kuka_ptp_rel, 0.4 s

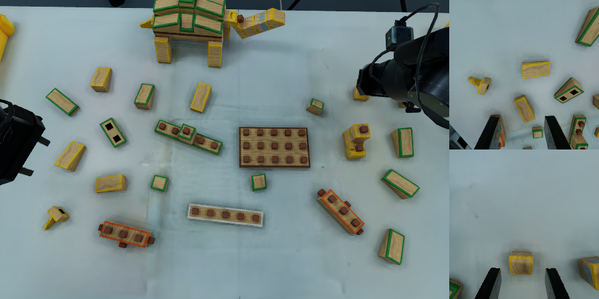R joints -79 -63 95 -70 -63 27 -32, 484 -338 63, 42 -3 -91, -7 -100 0, 47. L joints -23 71 -13 -118 64 88 -18, 279 333 152, 0 0 -100, 94 -34 0, 47. Camera 154 0 623, 29 0 -96, 2 -100 1

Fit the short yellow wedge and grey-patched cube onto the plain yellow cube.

R: PTP_REL {A1 1.20, A2 2.94, A3 -0.10, A4 4.02, A5 -0.53, A6 -1.02, A7 0.37}
R: GRIP(47.7)
L: GRIP(47.8)
